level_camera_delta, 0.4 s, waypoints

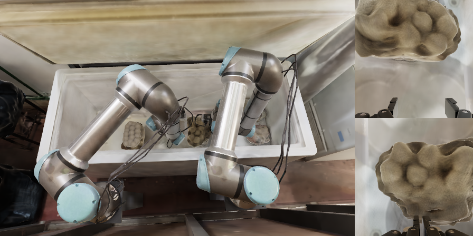R 199 1316 430, -13 98 -15, 1 15 99, 7. L -21 1318 431, 15 97 -17, 2 -18 -98, 68. Camera 1529, -1 93 36, 100 1 0

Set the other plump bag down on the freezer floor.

R523497499501499499499 L524499500500500500500
